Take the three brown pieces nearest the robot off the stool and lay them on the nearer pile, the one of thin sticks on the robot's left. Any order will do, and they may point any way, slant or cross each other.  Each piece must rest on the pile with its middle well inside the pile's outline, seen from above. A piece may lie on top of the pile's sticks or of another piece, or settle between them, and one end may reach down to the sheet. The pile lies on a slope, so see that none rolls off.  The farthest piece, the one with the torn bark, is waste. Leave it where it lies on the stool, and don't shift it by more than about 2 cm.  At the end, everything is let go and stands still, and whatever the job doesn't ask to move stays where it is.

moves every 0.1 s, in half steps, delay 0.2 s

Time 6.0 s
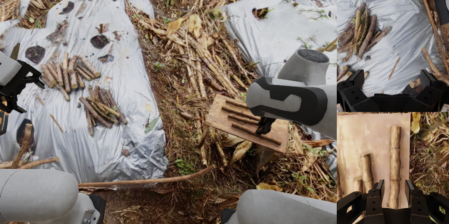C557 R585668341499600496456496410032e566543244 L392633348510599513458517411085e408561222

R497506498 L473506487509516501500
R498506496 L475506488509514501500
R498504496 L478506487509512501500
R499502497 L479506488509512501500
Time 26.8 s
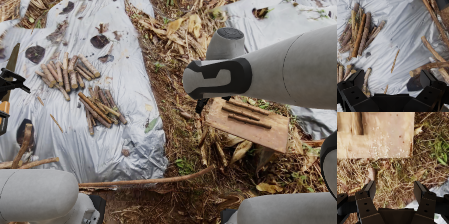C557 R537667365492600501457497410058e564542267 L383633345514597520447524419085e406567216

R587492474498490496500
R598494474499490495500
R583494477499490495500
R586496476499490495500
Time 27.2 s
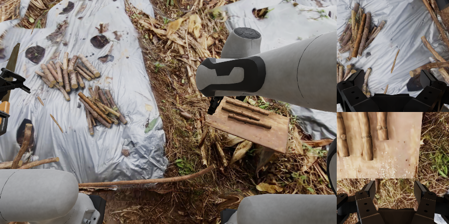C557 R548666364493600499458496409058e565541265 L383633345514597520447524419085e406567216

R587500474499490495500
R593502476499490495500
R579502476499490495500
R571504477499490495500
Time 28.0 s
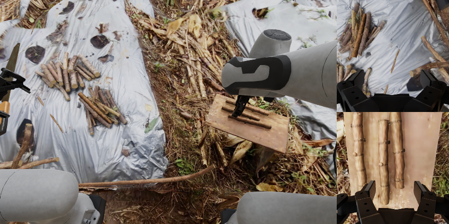C557 R569668362496600497461496408058e567541264 L383633345514597520447524419085e406567216

R534508485499492497500
R530508488499492497500
R527510490499492497500
R527510490501492498500
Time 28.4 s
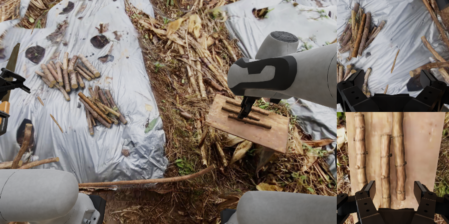C557 R574669361497600496461495408058e568541264 L383633345514597520447524419085e406567216

R527510490501492498500
R524510491501494498500
R518508492501494498500
R513506494501494498500
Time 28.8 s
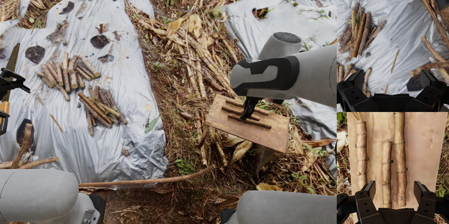C557 R577670360497600496462495408058e568541264 L383633345514597520447524419085e406567216

R510506494501494498500
R509504496503494499500
R509504496503494499500
R509504496503494499500
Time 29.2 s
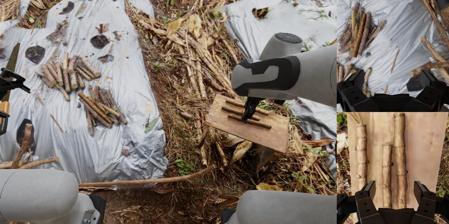C557 R577670360498600495462495408058e568541265 L383633345514597520447524419085e406567216

R506502497
hold
hold
hold
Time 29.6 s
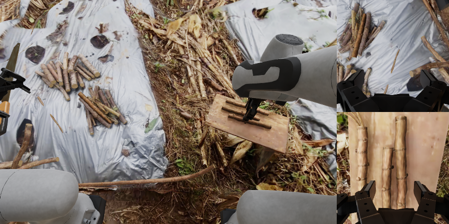C557 R578671359498600496464495407058e569541265 L383633345514597520447524419085e406567216

hold
hold
hold
hold
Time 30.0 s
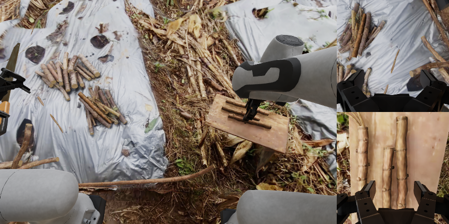C557 R578671359498600496465496407058e568541264 L383633345514597520447524419085e406567216

hold
hold
hold
hold
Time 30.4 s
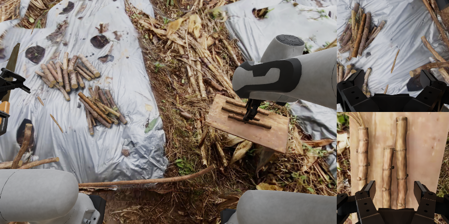C557 R578670359498600497465496407058e568541264 L383633345514597520447524419085e406567216

hold
R498514499
R498522499
R498530499
R499532502
R498532503
R499532506
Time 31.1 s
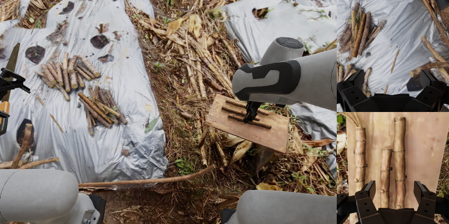C557 R578672358498600497464496407058e568541265 L383633345514597520447524419085e406567216

R498530508
R498530508
R498524508
R499518506
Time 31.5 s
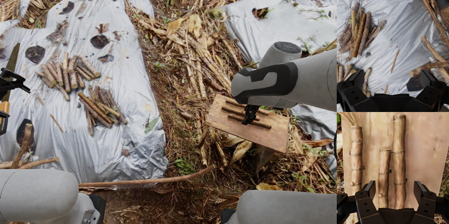C557 R578675358498600497465496407058e569541266 L383633345514597520447524419085e406567216

R499514506
R498510508
R498510508
R499510506
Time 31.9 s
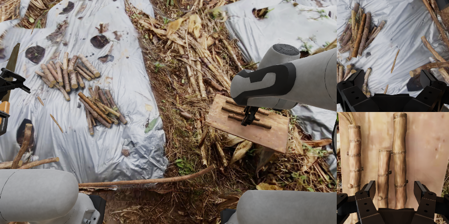C557 R578677358498600497465496407058e569542268 L383633345514597520447524419085e406567216

R499508506
R499506506
R499502506
R499500506
R499498506
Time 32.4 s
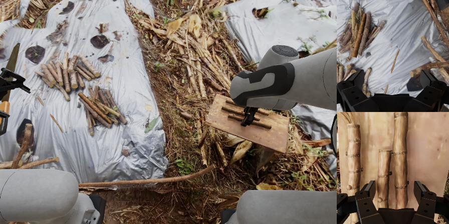C557 R578678358498600496465496407058e569542269 L383633345514597520447524419085e406567216

R499496506
R498498503
hold
hold
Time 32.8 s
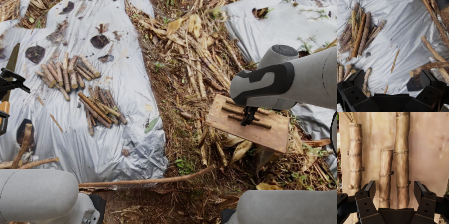C557 R578678359498600497465496406058e570542270 L383633345514597520447524419085e406567216

hold
R498498499
R500494500
R500492500498502499493
R500492500498502499493
R499492497498502499488
R500494496497502501493
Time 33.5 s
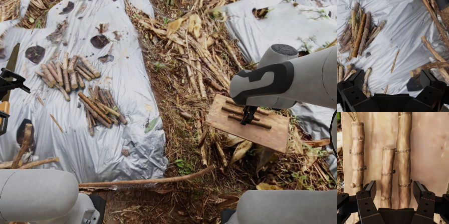C557 R578678360498600497465497406053e570542270 L383633345514597520447524419085e406567216

R500494496497502501460
R499496495497500501460
R500496493497500501460
R500496493497500501467
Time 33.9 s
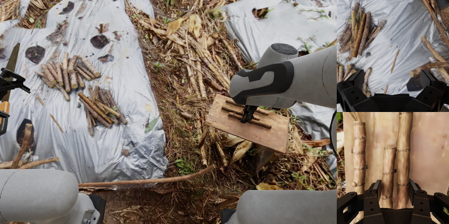C557 R578677360498600497465497406036e569542270 L383633345514597520447524419085e406567216

R500496496498500499467
R500496496500500500467
R501496498
R501496498
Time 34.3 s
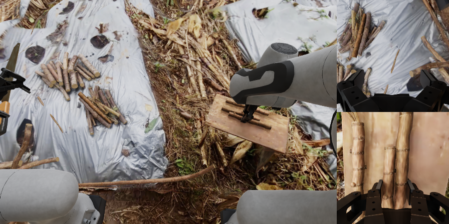C557 R578677359498600496465496407033e569542270 L383633345514597520447524419085e406567216

R501496498
R501496498
hold
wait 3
R500502496
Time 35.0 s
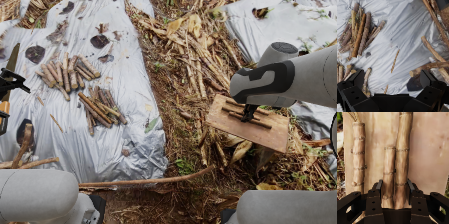C557 R578677360498600496465496407033e569542269 L383633345514597520447524419085e406567216

R500502496
R500502496
hold
hold
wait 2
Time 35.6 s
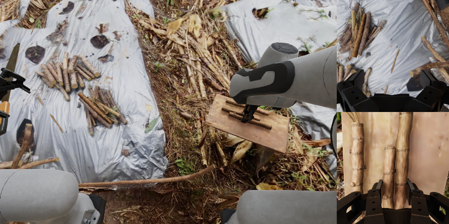C557 R578677359498600496465496407032e569542269 L383633345514597520447524419085e406567216

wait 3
R501478503
R501454503
R464428507
R427408513499502502490
R400420520501504503490
R385442523501506505490
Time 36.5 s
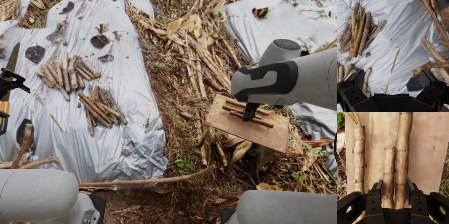C557 R576670359499600496465496406032e568541264 L383633345514597520447524419085e406567216

R384466520502508508490
R415484515500508507490
R418494514499508506490
R413498519498508508490
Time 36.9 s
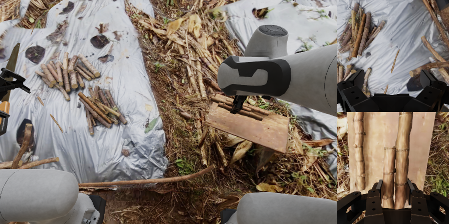C557 R561663361498600499464499407032e566541258 L383633345514597520447524419085e406567216

R398498524499508509490
R412500523499506509490
R409502526499508509490
R405506528499508509490
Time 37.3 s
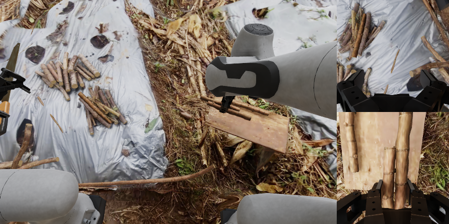C557 R551662362497600500462499408032e565541259 L383633345514597520447524419085e406567216

R393508533501508510490
R408508530502508508490
R405510532502508508490
R399510534501508510490
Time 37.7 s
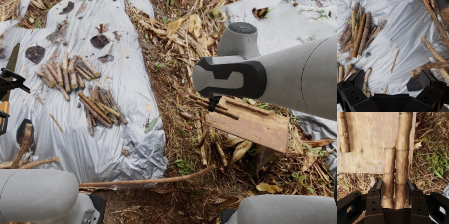C557 R541661363496600500460499408032e564541260 L383633345514597520447524419085e406567216

R389510535501508510490
R405508532501508510490
R403510531501508510490
R398510533501508510490
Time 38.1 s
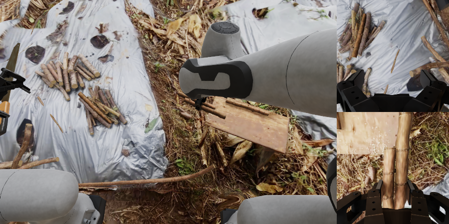C557 R528662365495600502458500409032e563542264 L383633345514597520447524419085e406567216

R388510534503508511490
R406510531501506510490
R403510531501506510490
R400510532501508510490
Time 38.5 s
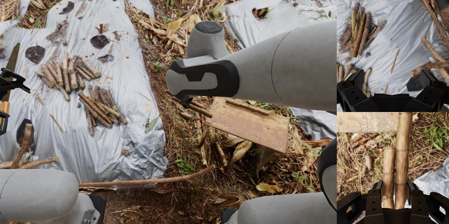C557 R516662367492600504456500410032e561542269 L383633345514597520447524419085e406567216

R389510535502508508490
R407512529500506507490
R403512531501506505490
R400514532503506506490
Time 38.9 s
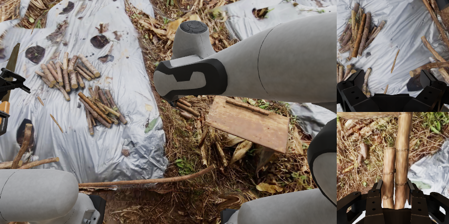C557 R505661368490599505453500412032e560543273 L383633345514597520447524419085e406567216

R389512535503506506490
R406512531500506507490
R401512530500506507490
R399514534502506508490
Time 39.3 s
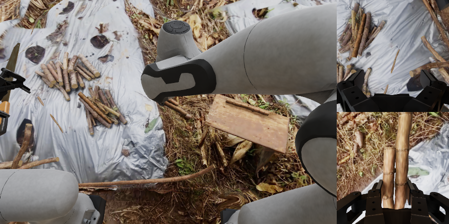C557 R495662370489599507451500413032e558544278 L383633345514597520447524419085e406567216

R388514534502506508490
R404514530502506508490
R400514529500506507490
R396514532502506508490
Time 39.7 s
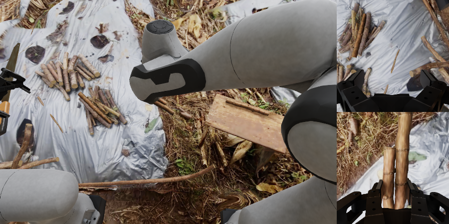C557 R484662372488599508450501414032e556546284 L383633345514597520447524419085e406567216

R386514533502506508490
R404514530499506509490
R401516530499506509490
R400516532500508507490
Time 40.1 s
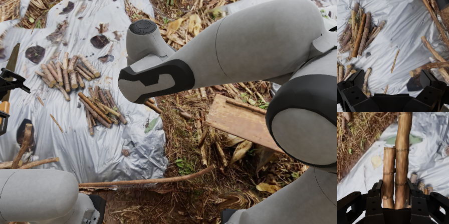C557 R470662374486598510448501415032e553549291 L383633345514597520447524419085e406567216

R389516535502508508490
R407516529500506507490
R404520530500506507490
R400520532500508504490
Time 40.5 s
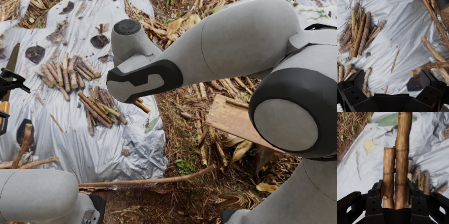C557 R458662376484598512446501416032e549553296 L383633345514597520447524419085e406567216

R392520534501508505490
R409520528500506504490
R409532528498506503490
R410540531499506502490
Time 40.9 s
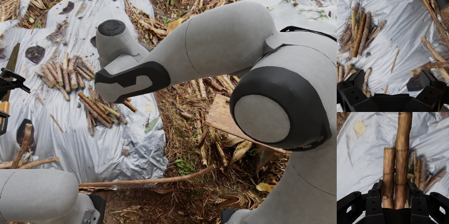C557 R446662378481597514444501417032e544557301 L383633345514597520447524419085e406567216

R406546533497506501490
R418542529497506501490
R431550527497506501490
R447554527
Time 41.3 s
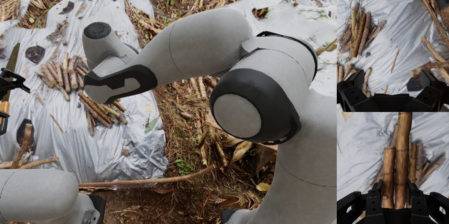C557 R436665380480597515443501418032e538563305 L383633345514597520447524419085e406567216

R457556526
R463554524
R465548521
R468542519
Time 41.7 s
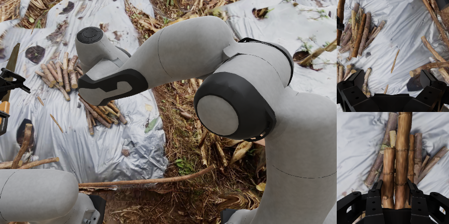C557 R431670381480597515443500418032e533568308 L383633345514597520447524419085e406567216

R469536517
R472534516
R473534514
R475536515
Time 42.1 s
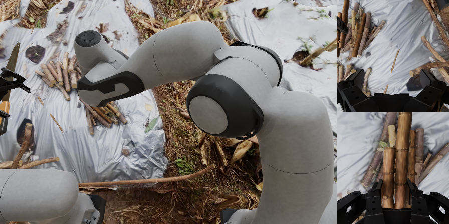C557 R428673382480597514442500418032e531571310 L383633345514597520447524419085e406567216

R479532513
R481528512
R484524512
R485520510
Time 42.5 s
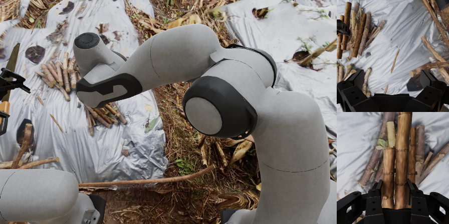C557 R427675383480597514442500418032e530573311 L383633345514597520447524419085e406567216

R487520511
R489518507
R493514505
R496508502
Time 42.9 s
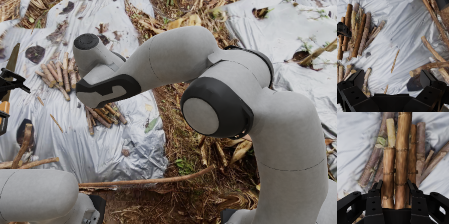C557 R426676384480597514442500419032e529574311 L383633345514597520447524419085e406567216

hold
R500496500
R503494499
R504496498
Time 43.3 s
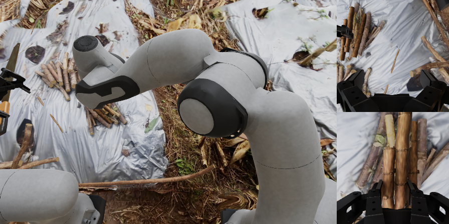C557 R425678384480597514441500419032e528576312 L383633345514597520447524419085e406567216

R504498498
R504498498
R504498498
R504498498
R504498498
R504498498
R504518498
R504540498
R504538498
R499534497
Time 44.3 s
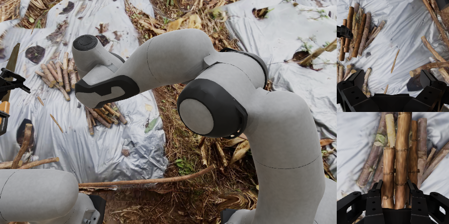C557 R425679385481597514441500419032e528577313 L383633345514597520447524419085e406567216

R496520500
R493512500
R492506502
R492506502
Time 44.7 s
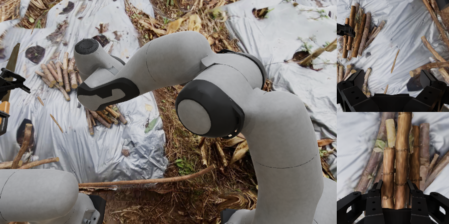C557 R426682384482598513441500419032e527578313 L383633345514597520447524419085e406567216

R494506503502500504517
R496508502501500503517
R498506499501500503517
R500504500500500500509
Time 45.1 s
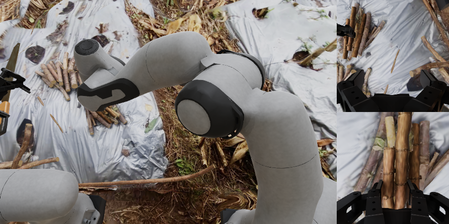C557 R425682384481597514441500419036e527578313 L383633345514597520447524419085e406567216

hold
hold
hold
hold
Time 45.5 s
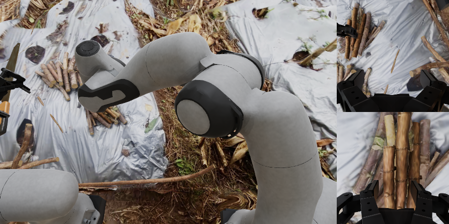C557 R425683384480597514441500419048e528577312 L383633345514597520447524419085e406567216

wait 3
R509456492
R520412486
R528372479500500500536
R539344469498500499536
R536380466494500499533
R534426466492498498523
R524472470491498499514
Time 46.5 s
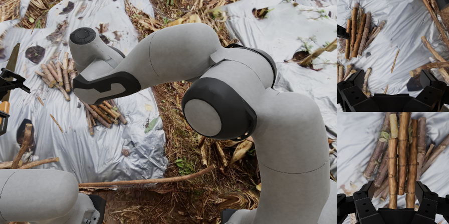C557 R426665385480596518441503420071e530571309 L383633345514597520447524419085e406567216

R518500473491496499500
R513506478491496499500
R509500480492496502500
R506494485495496501500
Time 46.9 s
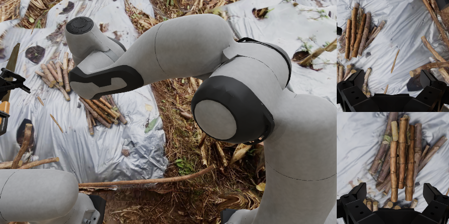C557 R429662383481597517440503420085e533567306 L383633345514597520447524419085e406567216

R505490491
R505490496
R502492497
hold
